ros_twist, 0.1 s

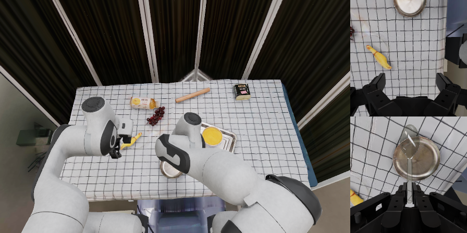R 329 31 146, -12 27 -95, -91 -42 -1, 8. L 323 246 287, -4 -1 -100, -100 1 4, 85. Camera 3 -6 1152, 47 2 -88, 0 -100 -2

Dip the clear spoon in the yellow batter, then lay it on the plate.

right_twist: {linear: {x: -0.051, y: 0.067, z: -0.086}, angular: {x: -0.34, y: -0.16, z: 0.00}}
right_gripper: {position: 0.000}
left_twist: {linear: {x: 0.000, y: 0.000, z: 0.000}, angular: {x: 0.00, y: 0.00, z: 0.00}}
left_gripper: {position: 0.085}
